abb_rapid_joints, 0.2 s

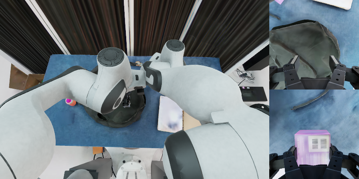R joints 33 25 -23 -123 16 145 -100, 563 -151 71, 1 -1 -100, 82 -57 1, 53. L joints -37 -10 10 -144 -4 137 13, 408 34 208, 1 -9 -100, -99 -14 0, 58. Camera 194 -4 848, 37 1 -93, 5 -100 1
T_ROB_R: MoveAbsJ [33.0,25.2,-22.7,-122.7,15.6,145.5,-100.3], vmax, fine, tool0;
T_ROB_R: g_MoveTo 53.2;
T_ROB_L: MoveAbsJ [-36.6,-9.8,10.1,-143.8,-3.7,136.8,13.2], vmax, fine, tool0;
T_ROB_L: g_MoveTo 57.7;

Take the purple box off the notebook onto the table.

T_ROB_R: MoveAbsJ [31.5,26.7,-21.9,-121.6,17.3,145.3,-101.7], vmax, fine, tool0;
T_ROB_R: g_MoveTo 13.5;
T_ROB_L: MoveAbsJ [-36.6,-9.8,10.0,-143.9,-3.6,136.9,13.0], vmax, fine, tool0;
T_ROB_L: g_MoveTo 58.0;
